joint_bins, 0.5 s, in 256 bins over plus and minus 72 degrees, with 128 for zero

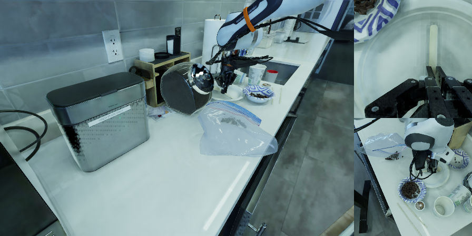R joints -2 41 -2 -86 2 126 -8, 708 -32 26, -2 1 -100, -7 100 1, 10. Camera 89 559 400, 74 -38 -55, -46 -89 0

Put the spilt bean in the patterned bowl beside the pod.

129 128 126 128 129 128 127 70
